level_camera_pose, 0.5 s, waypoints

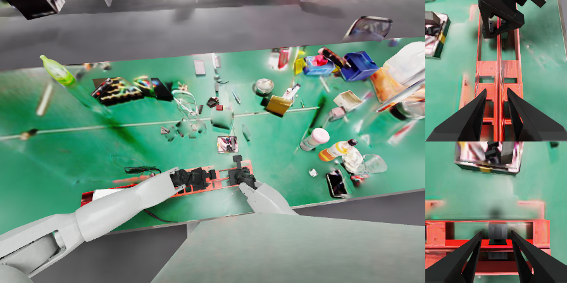R 130 815 175, -7 91 41, 99 0 15, 53. L -22 804 134, 56 82 10, 16 0 -99, 38. Base. Head -8 66. Camera 848, 0 91 41, 100 0 0
R532704294493591541599500515053 L494701284556582510516500401038 B500500500 E500500

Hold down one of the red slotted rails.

R533706295494591542599500515054 L495702283556582509516500401040
